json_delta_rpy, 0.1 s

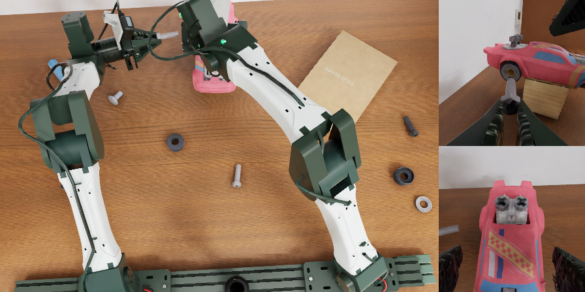R 545 22 181, 73 -2 -68, -4 -100 -2, 93. L 583 169 113, 28 -96 -7, -96 -28 1, 18. Camera 16 28 886, 33 -1 -94, -5 -100 -1

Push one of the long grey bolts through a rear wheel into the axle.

{"right": {"position": {"x": 0.7, "y": -0.3, "z": -6.2}, "rotation": {"roll": -0.4, "pitch": 0.6, "yaw": -0.1}, "grip": 1.00}, "left": {"grip": 0.04}}
